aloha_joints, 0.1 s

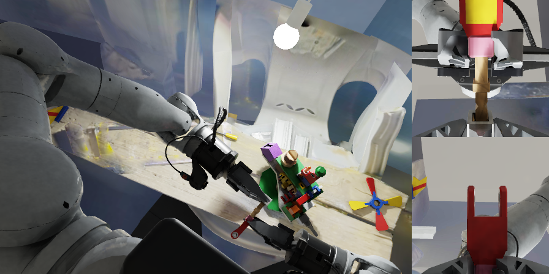R joints -84 -36 33 -98 -89 -40 -50, 191 -5 269, -13 99 1, -2 -1 100, 13. L joints 40 -36 17 -89 68 -28 55, 240 4 270, -12 -99 0, 2 0 -100, 15. Camera 78 26 972, 27 19 -94, 59 -81 0
[0.698, -0.632, 0.288, -1.557, 1.194, -0.490, 0.956, 0.19, -1.463, -0.633, 0.581, -1.705, -1.546, -0.704, -0.875, 0.17]

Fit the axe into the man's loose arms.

[0.705, -0.620, 0.297, -1.575, 1.203, -0.483, 0.956, 0.00, -1.463, -0.631, 0.582, -1.705, -1.546, -0.701, -0.875, 0.00]
